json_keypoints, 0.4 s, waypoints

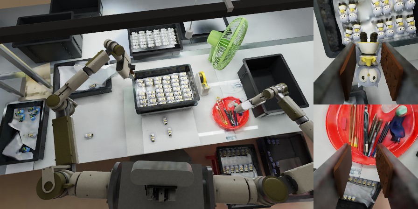R 448 -506 202, 8 3 -100, 40 -91 0, 27. L 641 202 298, 1 -25 -97, -100 0 -1, 27. Camera 40 7 1273, 38 3 -93, 3 -100 -2
{"right": {"points": [439.0, -509.7, 321.2, 438.8, -484.0, 201.6, 457.9, -527.3, 201.7]}, "left": {"points": [640.2, 232.1, 414.5, 617.3, 202.5, 298.1, 664.5, 202.5, 298.4]}}

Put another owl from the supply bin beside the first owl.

{"right": {"points": [439.0, -509.6, 321.2, 438.7, -483.7, 201.6, 458.0, -527.3, 201.7]}, "left": {"points": [603.7, 310.8, 322.4, 584.7, 279.1, 206.9, 619.2, 280.9, 205.9]}}
